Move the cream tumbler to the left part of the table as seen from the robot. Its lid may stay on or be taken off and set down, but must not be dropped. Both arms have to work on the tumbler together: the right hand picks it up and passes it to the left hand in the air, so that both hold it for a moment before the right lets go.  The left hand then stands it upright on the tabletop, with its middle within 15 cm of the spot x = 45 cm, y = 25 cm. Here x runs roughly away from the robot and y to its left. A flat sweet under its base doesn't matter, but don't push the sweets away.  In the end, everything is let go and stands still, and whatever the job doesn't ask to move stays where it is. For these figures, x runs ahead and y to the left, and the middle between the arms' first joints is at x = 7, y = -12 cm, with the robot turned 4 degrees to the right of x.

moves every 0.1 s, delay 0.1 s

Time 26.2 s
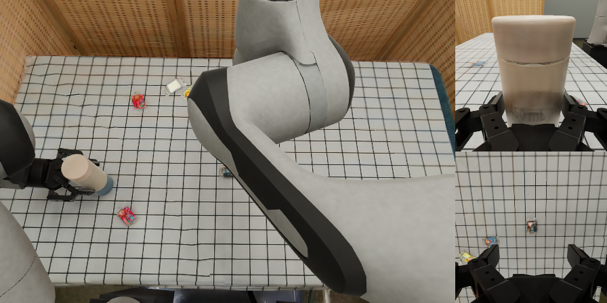C569 R514643314500600499499499400085e557549206 L416697303597526499499500400071e415584276

L494497499500500500510
L489495499
L479491499
L473489499
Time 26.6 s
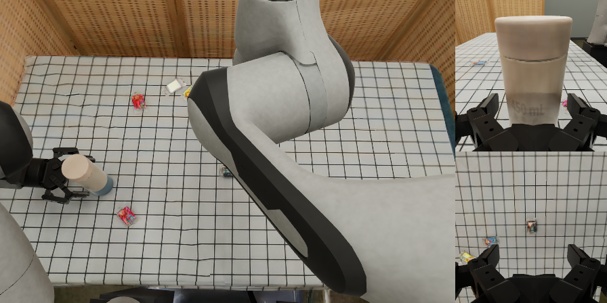C569 R514643314500600499499499400085e557549206 L413696304597526500499500400085e414584276

L466481499
L462474499
L468470499
L476472499
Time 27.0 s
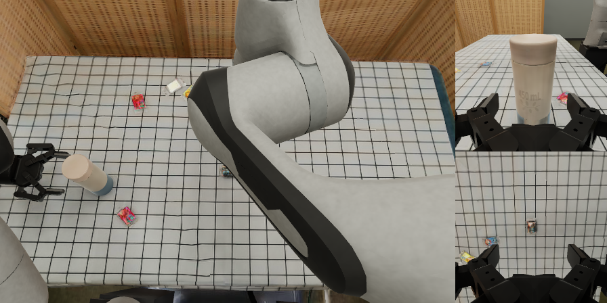C569 R514643314500600499499499400085e557549206 L399688304597526500500500400085e409584273

L488481499
L491487499
L495493498
L498496498
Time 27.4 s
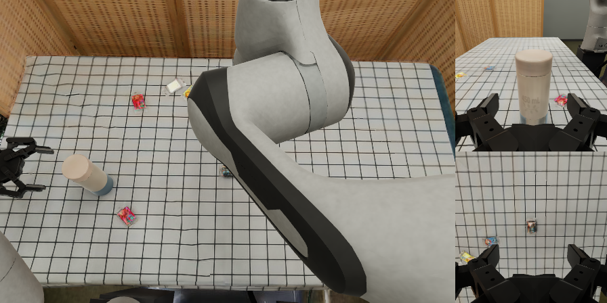C569 R514643314500600499499499400085e557549206 L394681304597526499499500400085e406583271

L500498498
L501498499
hold
hold
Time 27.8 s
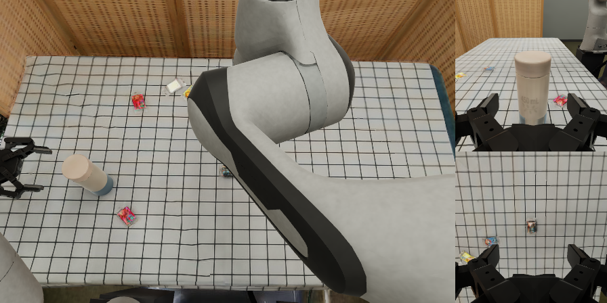C569 R514643314500600499499499400085e557549206 L393681304597525499499500400085e406583271

hold
hold
hold
hold
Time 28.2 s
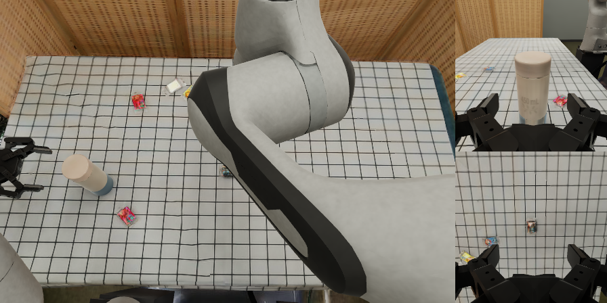C569 R514643314500600499499499400085e557549206 L393681304597525499499500400085e406582271

hold
hold
hold
hold
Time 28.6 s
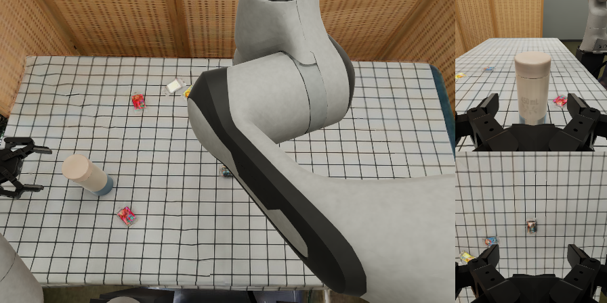C569 R514643314500600499499499400085e557549206 L394681304597525499499500400085e406582271

hold
hold
hold
hold
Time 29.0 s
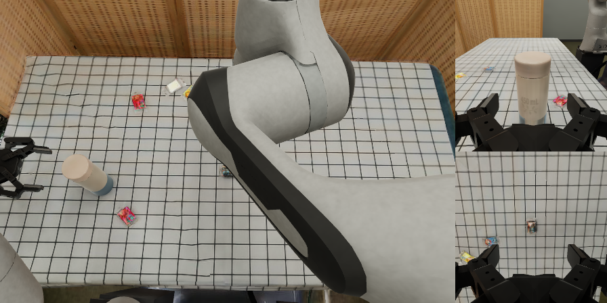C569 R514643314500600499499499400085e557549206 L393681304597525499499500400085e406582271

done
